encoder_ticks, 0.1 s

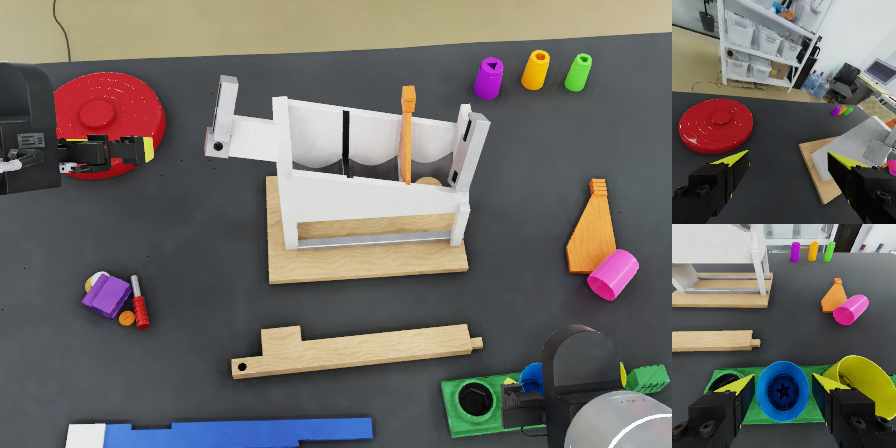R joints -28 -35 24 146 -135 29 106, 441 -170 51, 57 5 -82, 5 -100 -2, 58. L joints 17 -27 -4 114 13 84 26, 690 274 183, 55 -50 -67, -33 -86 38, 85. Camera 182 68 842, 52 -3 -85, -7 -100 0
1725,1645,2324,3709,515,2381,3254,58,2240,1737,2000,3345,2192,3006,2348,85

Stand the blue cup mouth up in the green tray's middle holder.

1728,1658,2336,3718,533,2380,3251,58,2240,1737,2000,3345,2192,3006,2348,85
